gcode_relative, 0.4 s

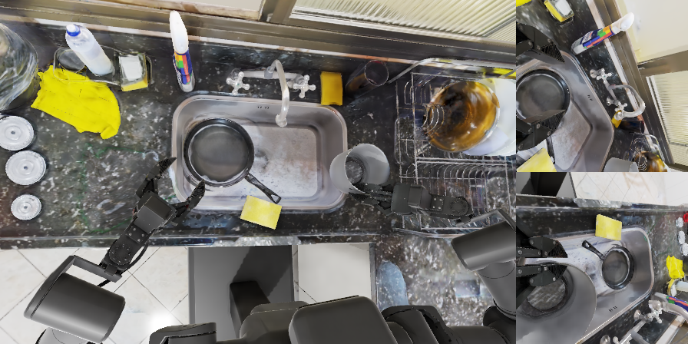R 334 -213 155, 18 62 -76, 97 -25 2, 10. L 377 246 213, 72 -49 -50, -61 -79 -11, 78. Camera 305 210 906, 10 -18 -98, 0 -98 19

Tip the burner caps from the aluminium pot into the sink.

T1 G91 G1 X-17.9 Y35.0 Z3.6 A0.1 B-0.2 C15.8 S0.0
T2 G91 G1 X5.1 Y-41.6 Z14.7 A5.3 B5.0 C-10.0 S60.7
